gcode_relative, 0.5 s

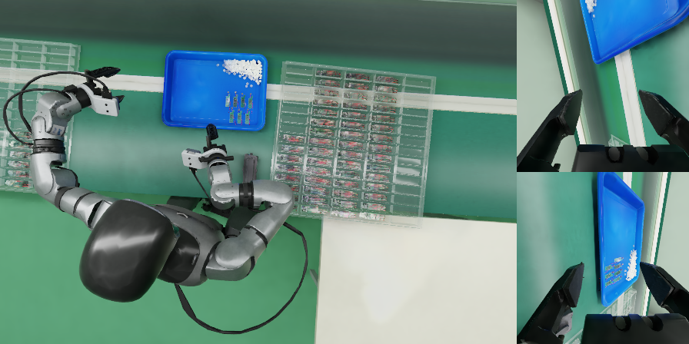R 256 44 88, 56 47 -68, 68 21 70, 79. L 305 339 131, 70 -26 -67, -70 -2 -72, 79. Camera 194 -134 871, 2 1 -100, 35 -94 -1

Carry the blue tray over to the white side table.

T1 G91 G1 X-0.1 Y0.0 Z-0.2 A0.0 B0.0 C0.0 S79.7
T2 G91 G1 X0.0 Y0.2 Z-0.3 A0.0 B0.0 C0.0 S79.4
